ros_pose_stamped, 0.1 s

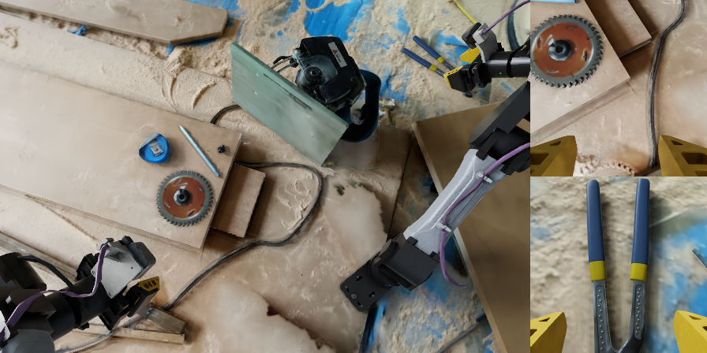R 254 -689 18, 66 10 -75, 16 -99 1, 66. L 283 156 178, 5 -60 -80, -99 -10 1, 47. Camera 149 -9 770, 22 -16 -96, -61 -79 -1
right_pose: {position: {x: 0.2543, y: -0.6892, z: 0.0181}, orientation: {x: -0.931, y: -0.079, z: -0.356, w: 0.024}}
right_gripper: {position: 0.0662}
left_pose: {position: {x: 0.2832, y: 0.1561, z: 0.1776}, orientation: {x: 0.704, y: -0.635, z: 0.233, w: 0.218}}
left_gripper: {position: 0.0475}

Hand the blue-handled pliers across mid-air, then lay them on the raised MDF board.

right_pose: {position: {x: 0.2530, y: -0.6889, z: 0.0068}, orientation: {x: -0.931, y: -0.077, z: -0.356, w: 0.025}}
right_gripper: {position: 0.0651}
left_pose: {position: {x: 0.2832, y: 0.1561, z: 0.1777}, orientation: {x: 0.704, y: -0.635, z: 0.233, w: 0.218}}
left_gripper: {position: 0.0483}
